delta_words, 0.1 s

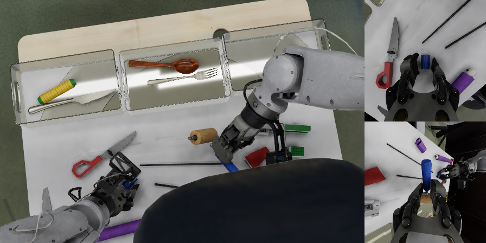R 93 1002 82, -50 61 -62, -66 -73 -18, 18. L -132 1099 22, 37 82 44, 76 0 -65, 30. Camera 1117, 0 99 16, 100 0 0

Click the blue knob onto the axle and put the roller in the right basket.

R right 0 tipaway 0 close 18 L tipaway 0 close 30
